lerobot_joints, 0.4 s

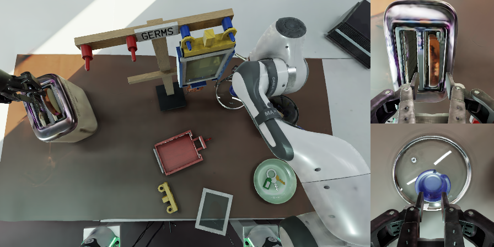R joints 17 44 -10 -61 7 104 51, 740 -251 104, 0 0 -100, -67 -74 1, 27. L joints -7 14 12 -85 -4 100 -19, 635 490 257, 0 1 -100, 47 -88 -1, 46. Camera 470 4 763, 15 -2 -99, 0 -100 2
{"right_j1.pos": 16.6, "right_j2.pos": 43.7, "right_j3.pos": -10.1, "right_j4.pos": -61.1, "right_j5.pos": 6.6, "right_j6.pos": 104.3, "right_j7.pos": 51.5, "right_grip.pos": 30, "left_j1.pos": -7.0, "left_j2.pos": 14.4, "left_j3.pos": 12.5, "left_j4.pos": -84.8, "left_j5.pos": -3.6, "left_j6.pos": 99.8, "left_j7.pos": -18.5, "left_grip.pos": 52}

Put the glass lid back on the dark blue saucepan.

{"right_j1.pos": 16.9, "right_j2.pos": 43.7, "right_j3.pos": -10.4, "right_j4.pos": -61.3, "right_j5.pos": 6.7, "right_j6.pos": 104.4, "right_j7.pos": 51.3, "right_grip.pos": 35, "left_j1.pos": -7.0, "left_j2.pos": 14.4, "left_j3.pos": 12.5, "left_j4.pos": -84.8, "left_j5.pos": -3.6, "left_j6.pos": 99.8, "left_j7.pos": -18.5, "left_grip.pos": 52}
